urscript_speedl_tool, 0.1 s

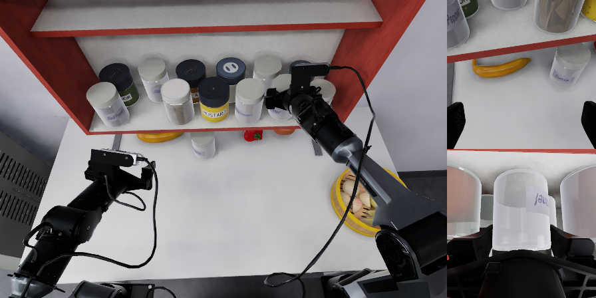R 165 530 496, -7 55 83, -100 -1 -7, 77. L -234 553 288, 15 56 81, 98 0 -18, 98. Camera 803, -1 86 51, 100 1 0

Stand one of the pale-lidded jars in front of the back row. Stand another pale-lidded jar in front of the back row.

speedl(in_tool([0.001, -0.006, -0.003, 0.00, 0.00, 0.00]), a=5) # right
rq_move(161) # right
speedl(in_tool([0.000, 0.000, 0.000, 0.00, 0.00, 0.00]), a=5) # left
rq_move(0) # left
